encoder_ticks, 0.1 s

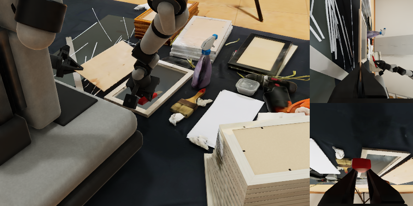R joints -61 44 -105 -97 -75 -4 -34, 343 -160 102, 33 3 -94, -10 100 0, 24. L joints -10 50 -34 -66 87 33 -53, 406 213 72, 47 -84 -28, 0 -31 95, 3. Camera -512 -727 830, 68 43 -59, 53 -85 0
1354,2553,850,945,1197,1999,1665,24,1938,2612,1662,1300,3033,2423,1444,3

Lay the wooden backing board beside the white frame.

1420,2562,820,984,1083,2143,1693,0,1934,2594,1669,1327,3001,2410,1442,0
